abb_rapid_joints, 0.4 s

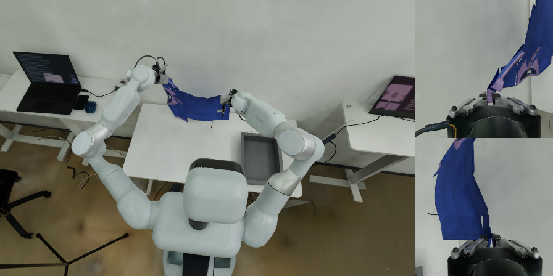R joints 76 71 -117 88 75 -20 -14, 698 -84 447, 68 21 -71, 73 -8 68, 12. L joints -40 -41 47 -80 12 28 69, 725 293 547, 73 0 -68, -68 7 -73, 10. Camera -128 -29 1466, 47 3 -88, 11 -99 2
T_ROB_R: MoveAbsJ [76.5,71.2,-117.2,88.4,74.6,-20.3,-13.6], vmax, fine, tool0;
T_ROB_R: g_MoveTo 11.6;
T_ROB_L: MoveAbsJ [-40.1,-41.1,47.4,-80.3,11.6,27.7,69.0], vmax, fine, tool0;
T_ROB_L: g_MoveTo 10.2;

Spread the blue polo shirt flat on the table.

T_ROB_R: MoveAbsJ [76.9,71.8,-118.2,86.9,72.0,-18.5,-15.5], vmax, fine, tool0;
T_ROB_R: g_MoveTo 0.0;
T_ROB_L: MoveAbsJ [-40.0,-42.1,47.2,-77.9,10.3,27.8,70.3], vmax, fine, tool0;
T_ROB_L: g_MoveTo 0.0;
